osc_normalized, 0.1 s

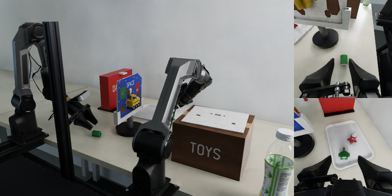R 501 -116 79, 17 65 -74, 97 -22 2, 82. L 179 114 55, 28 -74 -61, -95 -32 -6, 44. Camera -507 -614 491, 79 52 -31, 55 -84 0

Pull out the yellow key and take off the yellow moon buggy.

[-0.014, -0.024, 0.034, 0.003, -0.001, -0.014, -0.65, 0.000, 0.004, 0.008, 0.003, -0.026, -0.010, 0.11]
